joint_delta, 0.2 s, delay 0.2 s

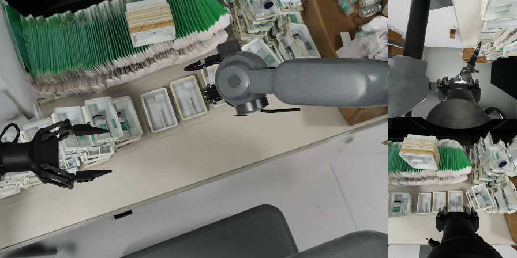R joints 11 47 -73 95 137 -20 58, 500 -159 50, 25 0 -97, -1 -100 0, 60. L joints -16 -30 77 -81 100 22 -78, 392 112 311, -25 -96 -12, 96 -23 -14, 75. Camera 121 48 1336, 24 -9 -97, -34 -94 0

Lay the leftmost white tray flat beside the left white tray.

R488512495477484499481497 L500500500500500500500501
